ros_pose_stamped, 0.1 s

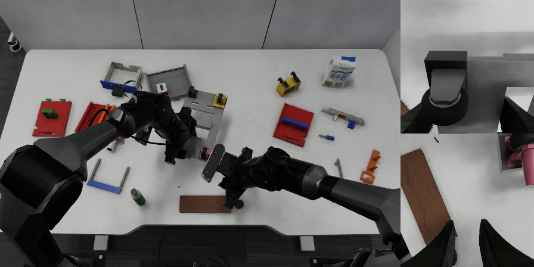R 215 -41 89, 18 33 -93, 93 -36 5, 22. L 308 54 87, 3 -31 -95, 96 -26 12, 57. Camera -14 16 840, 43 1 -90, 2 -100 0
right_pose: {position: {x: 0.2148, y: -0.0408, z: 0.0891}, orientation: {x: -0.807, y: -0.560, z: -0.168, w: 0.085}}
right_gripper: {position: 0.0215}
left_pose: {position: {x: 0.3083, y: 0.0537, z: 0.0874}, orientation: {x: 0.789, y: 0.594, z: -0.081, w: 0.137}}
left_gripper: {position: 0.0568}

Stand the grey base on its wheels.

right_pose: {position: {x: 0.2149, y: -0.0408, z: 0.0891}, orientation: {x: -0.807, y: -0.560, z: -0.167, w: 0.086}}
right_gripper: {position: 0.0217}
left_pose: {position: {x: 0.3226, y: 0.0341, z: 0.1365}, orientation: {x: 0.787, y: 0.576, z: -0.070, w: 0.212}}
left_gripper: {position: 0.0157}
